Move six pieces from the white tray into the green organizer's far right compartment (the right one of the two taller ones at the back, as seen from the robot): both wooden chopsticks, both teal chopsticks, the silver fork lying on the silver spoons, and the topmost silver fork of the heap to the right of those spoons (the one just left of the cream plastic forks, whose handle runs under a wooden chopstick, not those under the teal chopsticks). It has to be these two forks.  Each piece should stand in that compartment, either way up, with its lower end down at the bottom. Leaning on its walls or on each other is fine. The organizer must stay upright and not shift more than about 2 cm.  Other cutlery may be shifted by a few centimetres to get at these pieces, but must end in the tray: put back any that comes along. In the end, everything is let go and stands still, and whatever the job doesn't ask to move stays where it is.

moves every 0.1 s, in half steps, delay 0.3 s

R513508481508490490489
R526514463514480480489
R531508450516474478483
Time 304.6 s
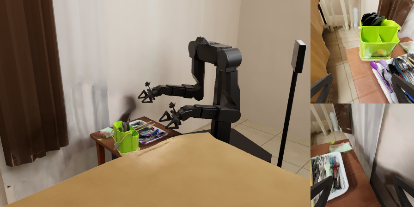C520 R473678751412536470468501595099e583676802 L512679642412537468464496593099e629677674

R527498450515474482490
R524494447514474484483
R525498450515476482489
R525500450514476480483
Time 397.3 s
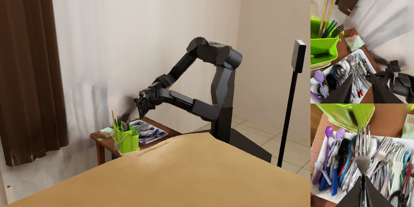C520 R477691695478578441419519556006e517649795 L478658666426552542501438579034e586661643

R481464482475486506494 L502510490
R478462485478488507494 L502504490
R474462488481492506494 L502506490
R479472494489498502494 L502506490
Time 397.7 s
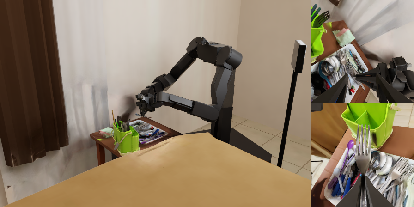C520 R480684687486562423411526538006e517649795 L478661672430548553506430571046e587663646

R481478495491498501494 L502504490
R486474493489496502494 L502506490
R482472491489496502494 L502506490
R485470488489496502494 L502506490
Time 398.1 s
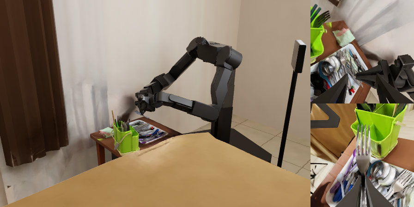C520 R479681685489554417408527529006e516648795 L478661671430548553506430571046e587663646

R486470486489496502494 L502506490
R488468485489496502494 L502506490
R487472489490498503494 L501506492
R486476493493500502494 L502504494
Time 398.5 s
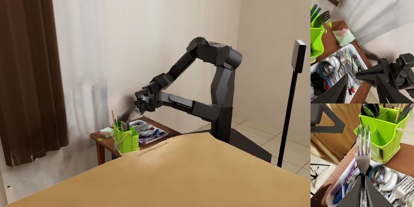C520 R478679683493549413407528523006e515647794 L478661671430548553506430571046e587663646

R486482497 L501502496
R488480498
R488478498
R489478496
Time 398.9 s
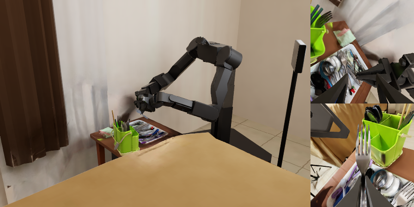C520 R478677682494545411406528520006e514647793 L478661671430548552505430571046e587663646

R488478498
R488478498
R488478498
R488478498
R489478496
R490482498
R496490499
R498494499
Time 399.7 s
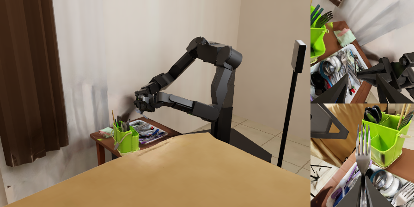C520 R478677681494545411406528520006e514646793 L478661671429548552505430571046e587663646

R498494499
R498494499
R500496500
R500496500
R498496499
R498496499
R498496499
R498496499
R498496499
R498496499
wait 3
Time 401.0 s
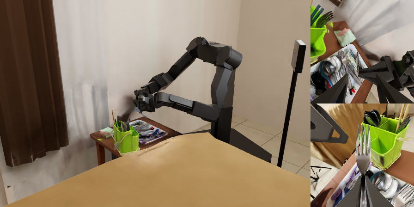C520 R477675681494544410406528520006e514646793 L478661670429548552505430571046e587663646

hold
L479520511
L458538521
L459544525
L463522536503502497495
L470508529502502501495
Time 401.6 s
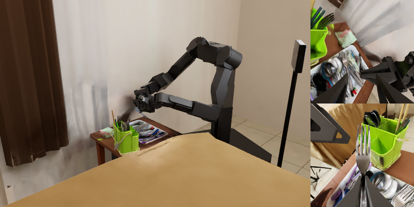C520 R477675681494544410406528520006e514646793 L477664670429548551505431572046e586663646

L478500524502502501479
L487500519503502499483
L490494516502502501466
L491494514502502501476
